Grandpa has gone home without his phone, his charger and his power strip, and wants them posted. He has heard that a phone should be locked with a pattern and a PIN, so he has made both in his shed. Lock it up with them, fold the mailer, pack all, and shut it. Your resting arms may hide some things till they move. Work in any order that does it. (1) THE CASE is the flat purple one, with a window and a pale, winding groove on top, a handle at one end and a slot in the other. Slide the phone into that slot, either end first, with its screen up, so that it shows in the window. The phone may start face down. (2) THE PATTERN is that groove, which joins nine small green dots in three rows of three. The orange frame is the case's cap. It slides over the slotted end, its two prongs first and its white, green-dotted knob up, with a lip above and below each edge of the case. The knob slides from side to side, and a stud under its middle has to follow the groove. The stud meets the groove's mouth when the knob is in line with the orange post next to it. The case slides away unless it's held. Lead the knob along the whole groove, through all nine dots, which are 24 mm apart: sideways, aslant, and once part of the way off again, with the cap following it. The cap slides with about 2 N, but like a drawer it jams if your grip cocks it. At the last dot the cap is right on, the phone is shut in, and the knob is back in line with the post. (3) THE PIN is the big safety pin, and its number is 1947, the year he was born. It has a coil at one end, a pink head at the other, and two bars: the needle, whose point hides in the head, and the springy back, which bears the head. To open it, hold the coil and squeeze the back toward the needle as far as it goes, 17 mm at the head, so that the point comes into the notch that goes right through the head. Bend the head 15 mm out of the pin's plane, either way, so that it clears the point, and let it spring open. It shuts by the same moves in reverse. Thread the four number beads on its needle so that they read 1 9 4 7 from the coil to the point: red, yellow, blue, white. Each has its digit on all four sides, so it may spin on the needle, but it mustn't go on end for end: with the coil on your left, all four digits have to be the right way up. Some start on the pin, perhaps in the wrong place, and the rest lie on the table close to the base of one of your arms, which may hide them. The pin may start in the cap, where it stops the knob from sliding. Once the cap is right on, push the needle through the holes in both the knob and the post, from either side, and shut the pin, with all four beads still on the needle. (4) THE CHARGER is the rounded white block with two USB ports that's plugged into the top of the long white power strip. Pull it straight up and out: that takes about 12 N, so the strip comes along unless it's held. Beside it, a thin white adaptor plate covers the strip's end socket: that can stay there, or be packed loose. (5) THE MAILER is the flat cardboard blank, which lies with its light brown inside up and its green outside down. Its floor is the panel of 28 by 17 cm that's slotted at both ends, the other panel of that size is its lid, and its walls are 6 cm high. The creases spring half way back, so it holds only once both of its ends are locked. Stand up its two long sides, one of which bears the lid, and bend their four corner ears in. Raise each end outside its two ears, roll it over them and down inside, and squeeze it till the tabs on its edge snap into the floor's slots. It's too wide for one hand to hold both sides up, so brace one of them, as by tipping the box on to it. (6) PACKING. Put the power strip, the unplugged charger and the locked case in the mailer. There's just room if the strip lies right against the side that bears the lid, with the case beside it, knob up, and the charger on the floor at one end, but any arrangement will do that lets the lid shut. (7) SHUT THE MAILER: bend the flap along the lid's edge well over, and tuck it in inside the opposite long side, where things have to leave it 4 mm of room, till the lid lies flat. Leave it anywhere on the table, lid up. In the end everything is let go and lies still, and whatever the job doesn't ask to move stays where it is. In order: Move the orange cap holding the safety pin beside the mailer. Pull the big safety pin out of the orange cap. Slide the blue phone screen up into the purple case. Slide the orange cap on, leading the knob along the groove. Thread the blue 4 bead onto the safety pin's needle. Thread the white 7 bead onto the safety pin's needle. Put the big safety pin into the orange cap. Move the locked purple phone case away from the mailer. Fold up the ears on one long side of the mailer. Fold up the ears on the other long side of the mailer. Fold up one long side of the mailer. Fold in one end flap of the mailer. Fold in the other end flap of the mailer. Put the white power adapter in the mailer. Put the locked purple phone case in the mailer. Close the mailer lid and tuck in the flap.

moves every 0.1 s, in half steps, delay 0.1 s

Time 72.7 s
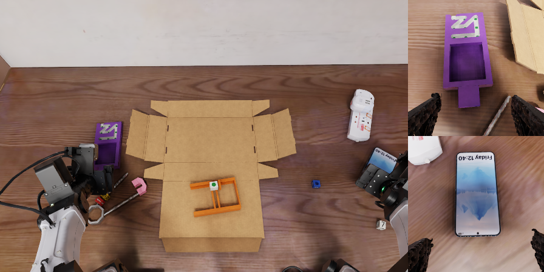C561 R626685314538578550580499440092 L428684327500569572600497503068

L486504498497486502500
L489504498498490504500
L492502499499492506500
L492502499499494506500
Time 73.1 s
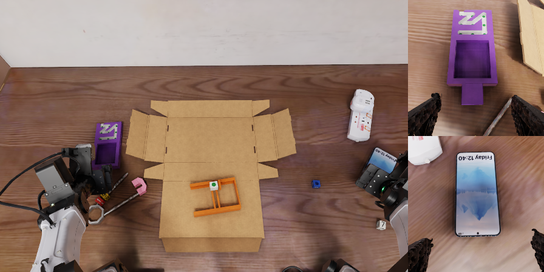C561 R626685314538578550580499440092 L427685327498570572600496506068

L492502499499494506500
L492502499499494506500
L492502499499494506500
L492502499499494506500
L492500499499494506500
L492500499499494506500
L493500500499496506500
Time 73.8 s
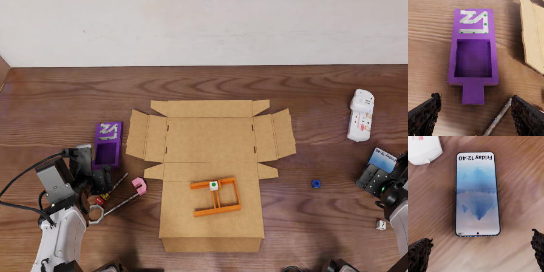C561 R626685314538578550580499440092 L427685327497570571600497507068

L496500501
L496500501
L496500501
L494500499
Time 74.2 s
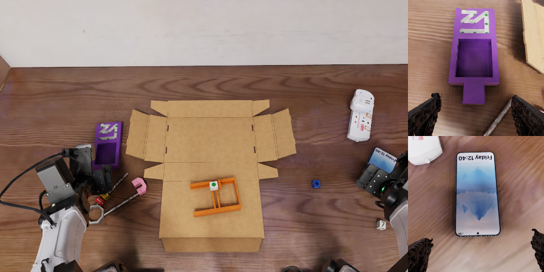C561 R626685314538578550580499440092 L427685327497570571600497508068

L494500499
L496500501
L494500499
L494500499
L496500501
L496500501
R504528509 L494528509
R507552517 L493550515
R505574514495502504500 L497570510
R497566502493502508500 L498554501493498500500
R497552502495502506500 L497540502
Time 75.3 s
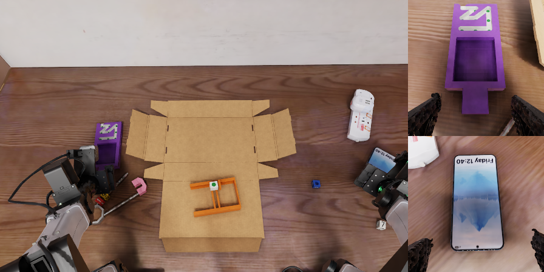C561 R628692317539576552580499440092 L426694330497570572600498507068

R496544505 L495532506
R496546505495502504500 L496534505
R494544502494502505500 L498532501
R494534502495502504500 L498522501
